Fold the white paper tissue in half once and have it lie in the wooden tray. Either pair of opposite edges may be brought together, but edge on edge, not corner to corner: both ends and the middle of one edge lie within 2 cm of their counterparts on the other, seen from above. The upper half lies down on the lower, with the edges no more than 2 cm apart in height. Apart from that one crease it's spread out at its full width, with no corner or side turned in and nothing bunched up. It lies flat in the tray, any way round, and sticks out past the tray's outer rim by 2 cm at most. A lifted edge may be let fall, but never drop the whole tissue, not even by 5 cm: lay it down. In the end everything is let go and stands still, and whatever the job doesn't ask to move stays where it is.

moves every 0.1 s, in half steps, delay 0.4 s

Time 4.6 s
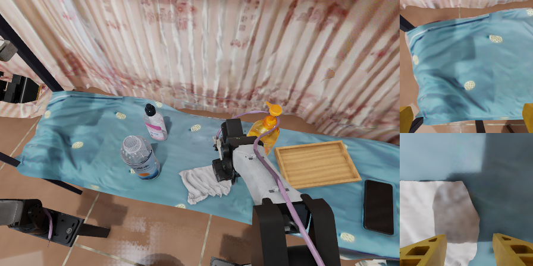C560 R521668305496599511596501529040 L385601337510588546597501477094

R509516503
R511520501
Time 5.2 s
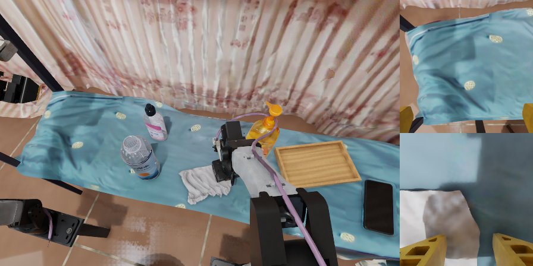C560 R521671306496599512596500529040 L385601337510588546597501477094

R510512499
R508512500
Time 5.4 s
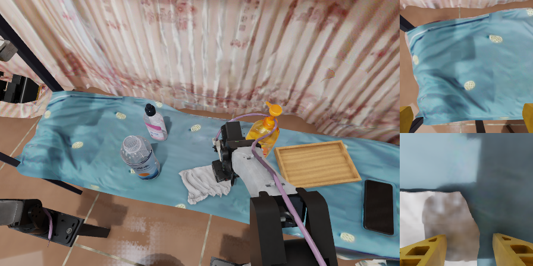C560 R521671306496599512596500529040 L385601337510588546597501477094

R508510500
R508510498
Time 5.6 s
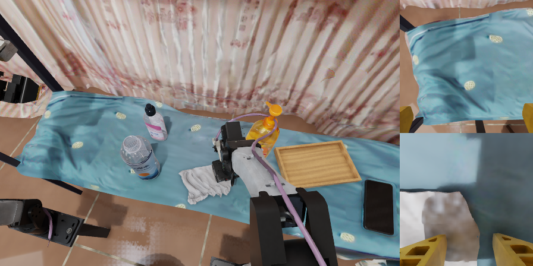C560 R521671306496599513596500529040 L385601337510588546597501477094

R508508498
R508508500
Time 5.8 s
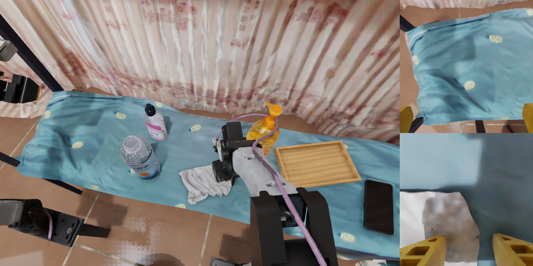C560 R521672306495599512596501529040 L385601337510588546597501477094

R508508498
R508508498
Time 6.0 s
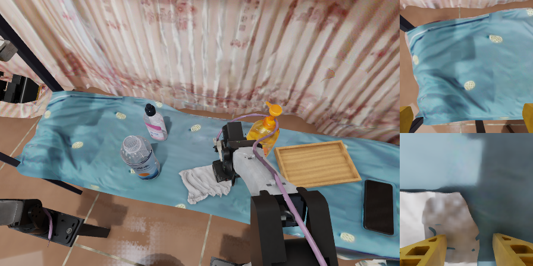C560 R521672306494599512596502529040 L385601337510588546597501477094

R508508498
R508508498
R508508498
R508508498
R508508498499502496460
R508508498499502496460
R511510496498502494480
R508510491494500495492
R507508489494500495492
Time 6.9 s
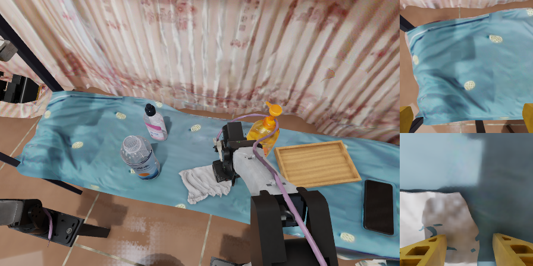C560 R521672306494599513596502529030 L385601337510588546597501477094

R505508490494500495492
R505508490494500495492
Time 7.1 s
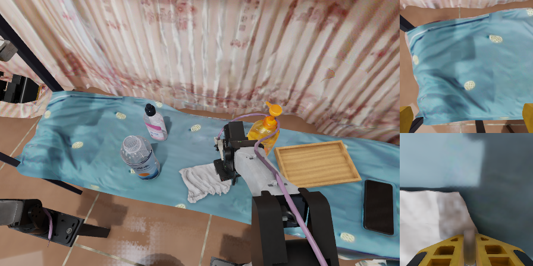C560 R522671307494599514596502528008 L385601337510588546597501477094

R505508490494500495492
R505508490494500495492
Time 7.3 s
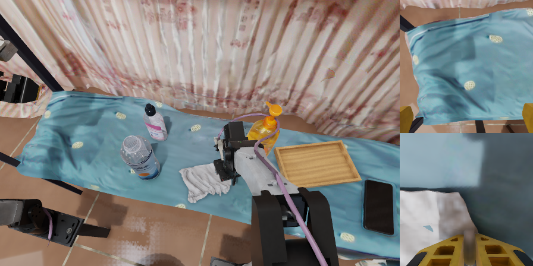C560 R522672307494599514596502528008 L385601337510588546597501477094

R505508490494500495492
R505508490494500495492
R508508491494500495492
R508508491494500495492
R507508489494500495492
R505508490494500495492
R505508490494500495492
R505508490494500495492
R505508490494500495492
R505508490494500495492
R505480490494500495492
R503454489494500495492
R501414489494502495492
R496374493
R489344497
R485330492
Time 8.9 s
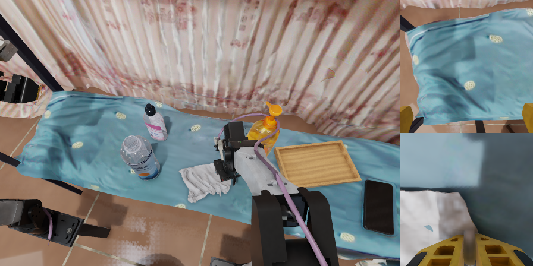C560 R522671307494599513596502528008 L385601337510588546597501477094

R483334480
R484342469
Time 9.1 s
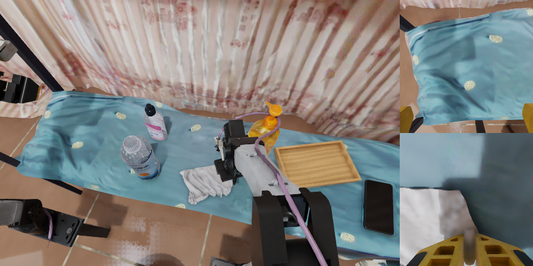C560 R523668306496599510596501528008 L385601337510588546597501477094

R495354449
R504360432494506502492
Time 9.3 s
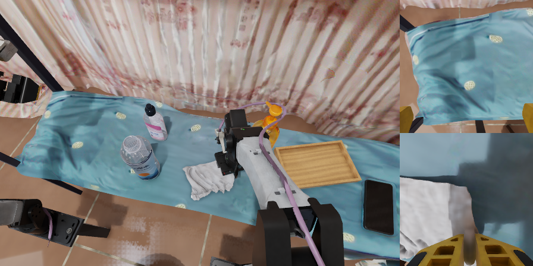C560 R522657308496599512596500528008 L385601337510588546597501477094

R515390414496520501492
R524412409496536501492
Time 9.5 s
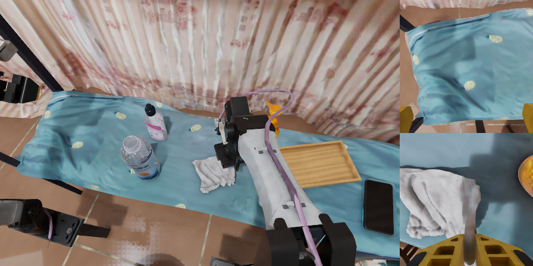C560 R521646309496599514596500528008 L385601337510588546597501477094

R535438403499548503492
R545456400499554503492
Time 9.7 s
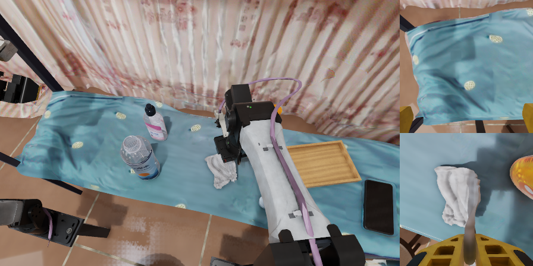C560 R521637309496599513596500528008 L385601337510588546597501477094

R553472400500558500492
R556476405500556500492
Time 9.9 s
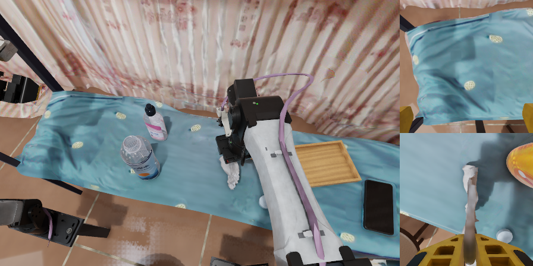C560 R522630304497599513597500525008 L385601337510588546597501477094

R561478420503556501492
R567480431503556501492
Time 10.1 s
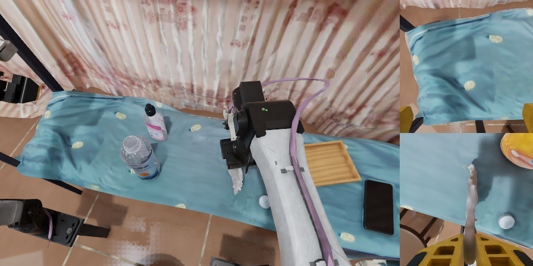C560 R524626298498599512599500514008 L385601337510588546597501477094

R573482444502554499492
R575484452502552499492
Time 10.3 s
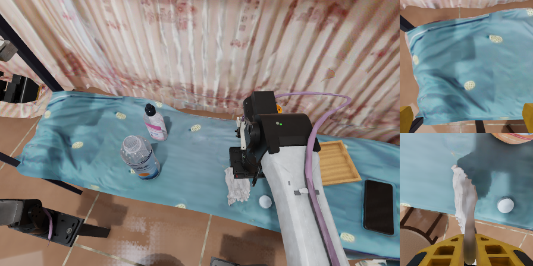C560 R529626291500599511600500500008 L385601337510588546597501477094

R579484463504550499492
R579484471504548499492
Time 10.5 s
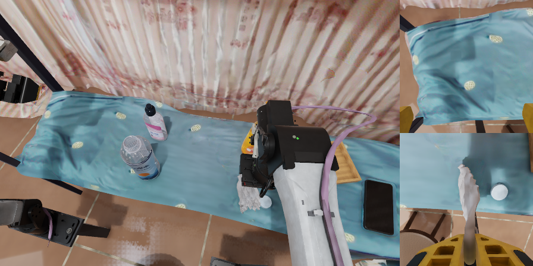C560 R534625286502599511599500485008 L385601337510588546597501477094

R552482480506534498492
R555484487506532498492
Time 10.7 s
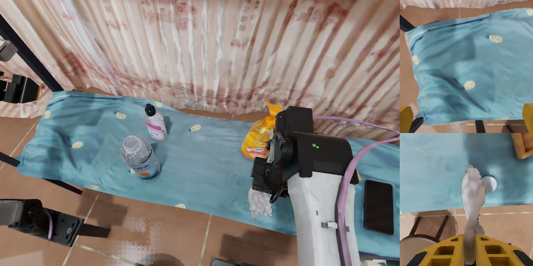C560 R541625283503599510596500470008 L385601337510588546597501477094

R563482495506536498492
R554480500508530498492
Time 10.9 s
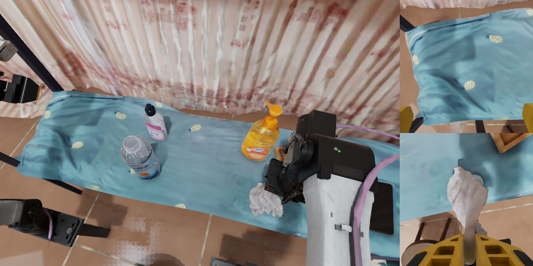C560 R548625281505599509590500457008 L385601337510588546597501477094

R562476504509534495492
R568472502509536495492
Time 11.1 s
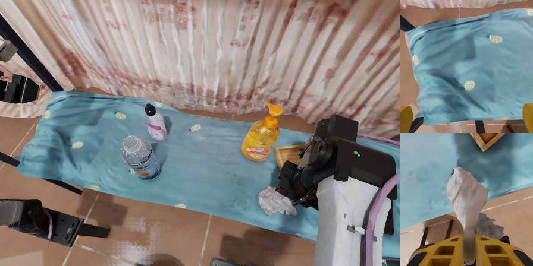C560 R553626279506600508585499448008 L385601337510588546597501477094

R557470501509530495492
R565474501509534495492
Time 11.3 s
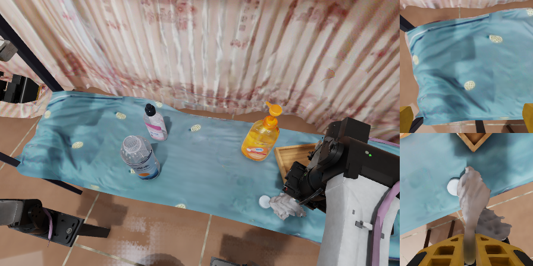C560 R559627278506600506580499440008 L385601337510588546597501477094

R567474500508538493492
R555472502508532493492
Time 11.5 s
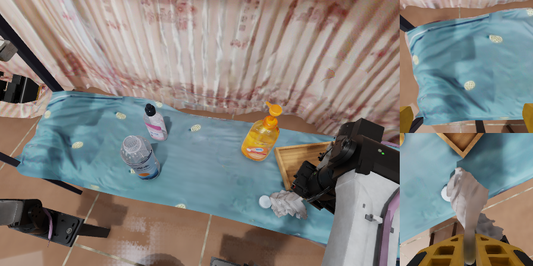C560 R563627278506600506575499434008 L385601337510588546597501477094

R565474501508536493492
R569474500506538494492
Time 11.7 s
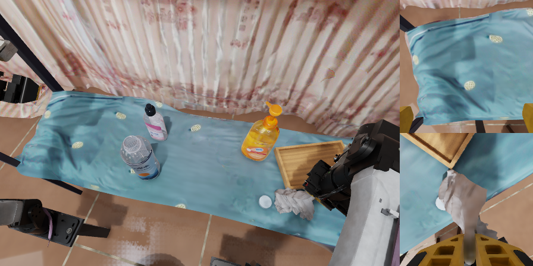C560 R569627278507600505568499427008 L385601337510588546597501477094

R559472501506532494492
R565474499506536494492
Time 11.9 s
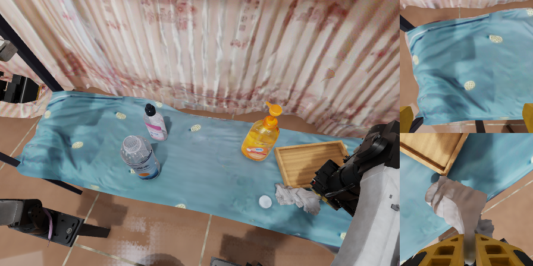C560 R574627278507600504562499422008 L385601337510588546597501477094

R562472498506538494492
R556470499506534494492
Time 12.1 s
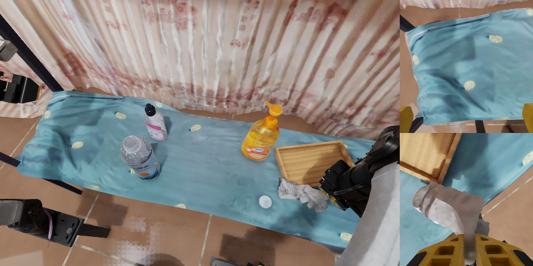C560 R579627278508600504555499417008 L385601337510588546597501477094

R551474495505532494492
R541474496503528495492
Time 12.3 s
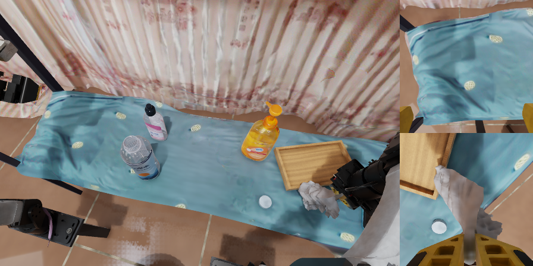C560 R585628278508600503547499412008 L385601337510588546597501477094

R536472495503526495492
R532472494503524495492
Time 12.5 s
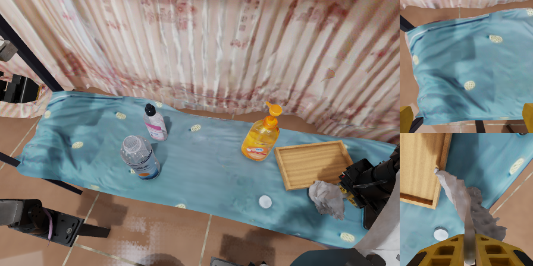C560 R590628279509600503540499408008 L385601337510588546597501477094

R522474491503520497492
R512472492503514497492
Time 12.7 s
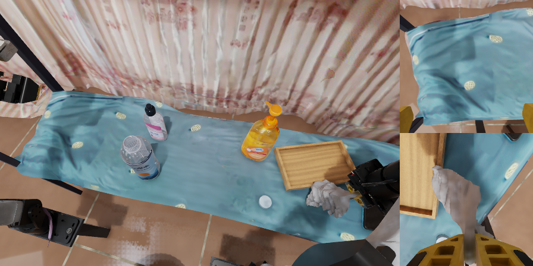C560 R594628279510599503533499406008 L385601337510588546597501477094

R508474493503512497492
R509472495503512497492
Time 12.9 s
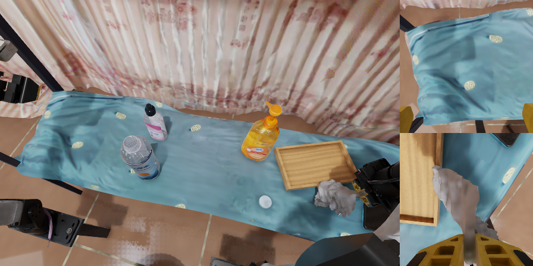C560 R598628279510599502527499404008 L385601337510588546597501477094

R511474496501514496492
R515474495501514496492
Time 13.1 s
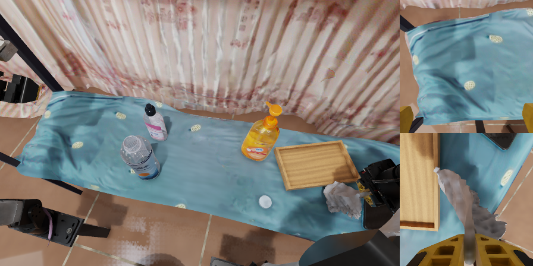C560 R600628279511599502523499403008 L385601337510588546597501477094

R513474494501512497492
R506472492503510497492
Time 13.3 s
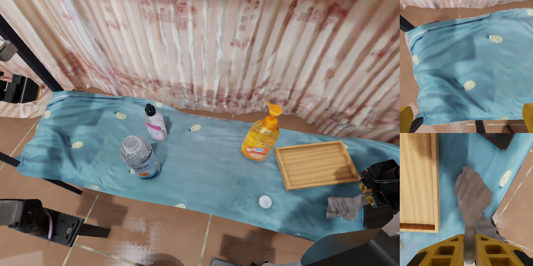C560 R601628279511599502521499402008 L385601337510588546597501477094

R500472492503508497492
R496472493503506497492
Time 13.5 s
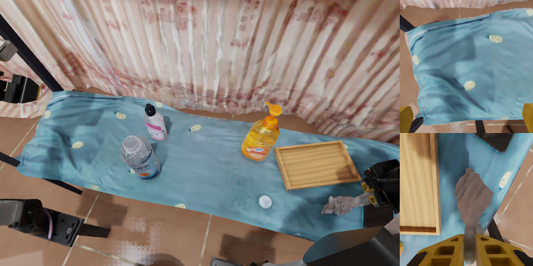C560 R602628279511599501519499402008 L385601337510588546597501477094

R494472495503504495492
R494472495
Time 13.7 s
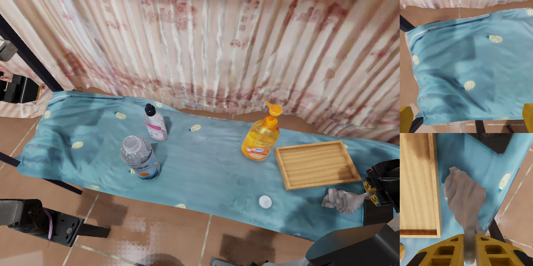C560 R604628279511599501517499401008 L385601337510588546597501477094

R494474495
R497476497
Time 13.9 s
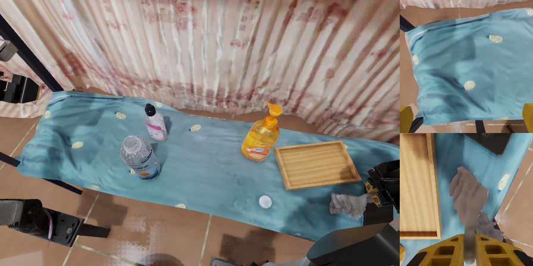C560 R604628279511599501516499401008 L385601337510588546597501477094

R497480497
R497484499
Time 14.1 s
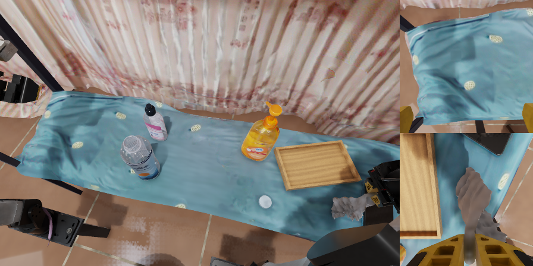C560 R604628279511599501515499401008 L385601337510588546597501477094

R497490499
hold
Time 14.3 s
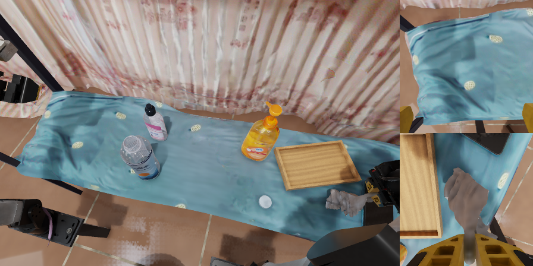C560 R604627279511599501514499401008 L385601337510588546597501477094

hold
R503504501
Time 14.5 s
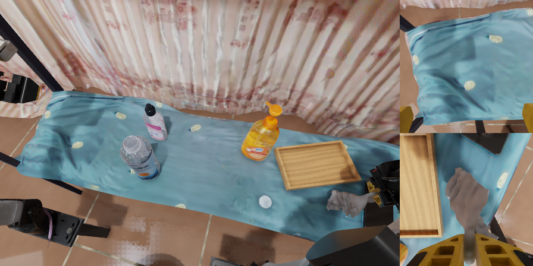C560 R604626278512599501514500401008 L385601337510588546597501477094

hold
hold
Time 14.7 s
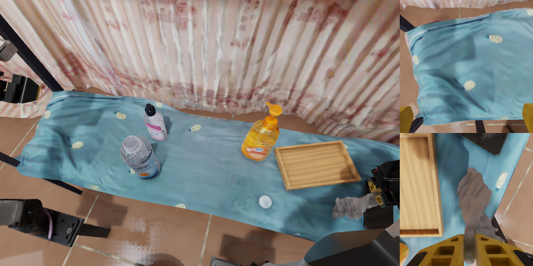C560 R604624278513599502514500401008 L385601337510588546597501477094

hold
hold
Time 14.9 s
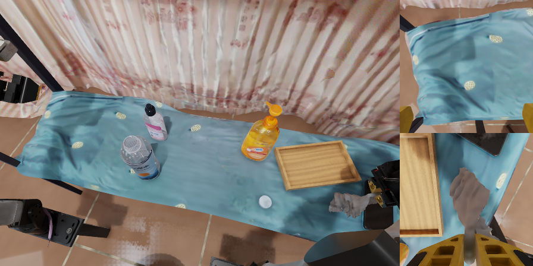C560 R604624278513599502514500401008 L385601337510588546597501477094

hold
hold
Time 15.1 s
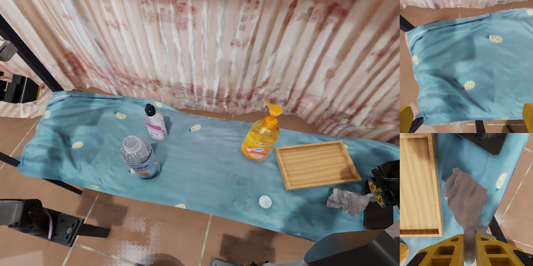C560 R604624278513599502514500401008 L385601337510588546597501477094

hold
hold
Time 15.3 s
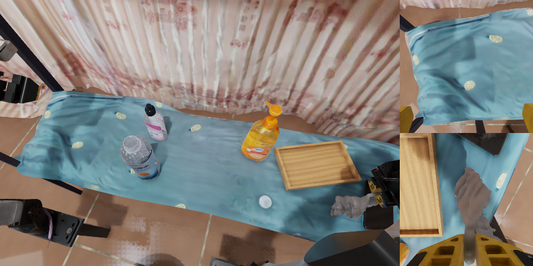C560 R604624278513599502514500401008 L385601337510588546597501477094

hold
hold
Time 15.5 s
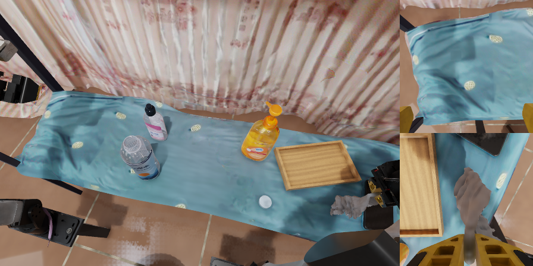C560 R604624278513599502514500401008 L385601337510588546597501477094

hold
hold
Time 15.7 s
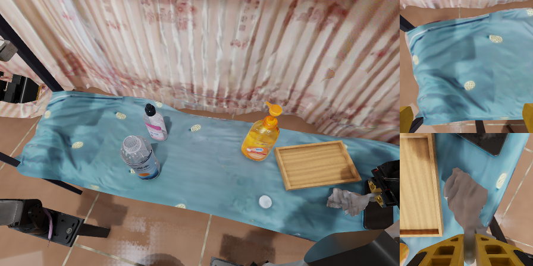C560 R604624278513599502514500401008 L385601337510588546597501477094

hold
hold
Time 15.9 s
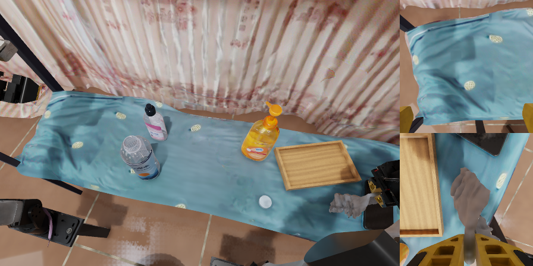C560 R604624278513599502514500401008 L385601337510588546597501477094

hold
hold
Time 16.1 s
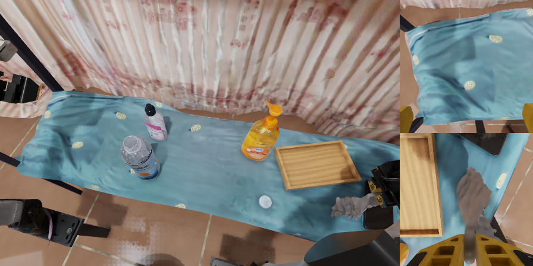C560 R604624278513599502514500401008 L385601337510588546597501477094

hold
hold
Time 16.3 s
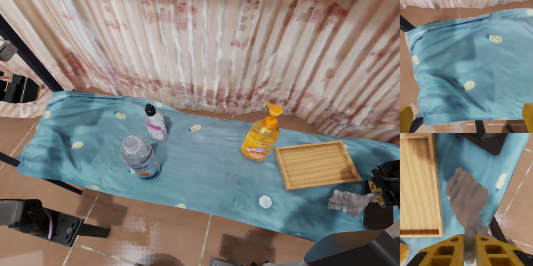C560 R604624278513599502514500401008 L385601337510588546597501477094

hold
hold
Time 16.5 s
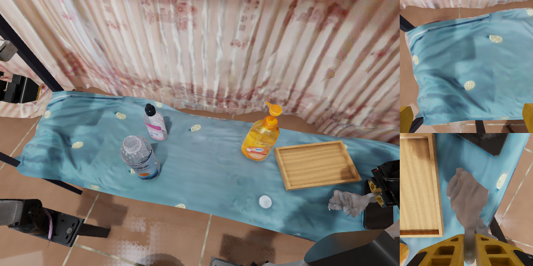C560 R604624278513599502514500401008 L385601337510588546597501477094

hold
hold
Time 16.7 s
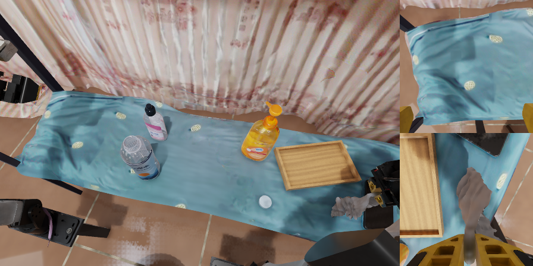C560 R604625278513599502514500401008 L385601337510588546597501477094

hold
hold
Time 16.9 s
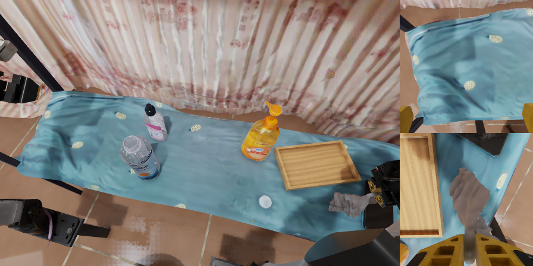C560 R604625278513599502514500401008 L385601337510588546597501477094

hold
hold
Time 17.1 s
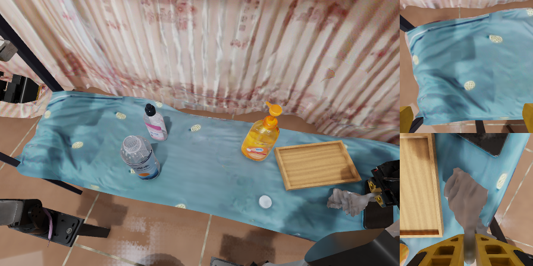C560 R604625278513599502514500401008 L385601337510588546597501477094

hold
hold
